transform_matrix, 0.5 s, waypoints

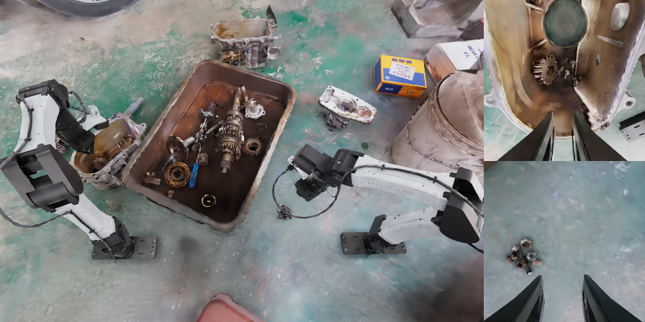R 157 -179 100, 15 17 -97, 59 -81 -5, 36. L 283 514 167, -5 2 -100, -57 -82 1, 19. Camera -170 23 928, 47 0 -88, -2 -100 0
right matrix: 0.796 0.586 0.152 0.157 0.563 -0.808 0.171 -0.179 0.223 -0.050 -0.973 0.100; gripper: 0.036
left matrix: 0.817 -0.574 -0.047 0.283 -0.574 -0.819 0.020 0.514 -0.050 0.010 -0.999 0.167; gripper: 0.019

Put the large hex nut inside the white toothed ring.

right matrix: 0.935 0.292 0.203 0.125 0.269 -0.954 0.134 -0.122 0.233 -0.070 -0.970 0.057
left matrix: 0.811 -0.584 -0.010 0.288 -0.584 -0.811 0.001 0.513 -0.008 0.005 -1.000 0.179; gripper: 0.017
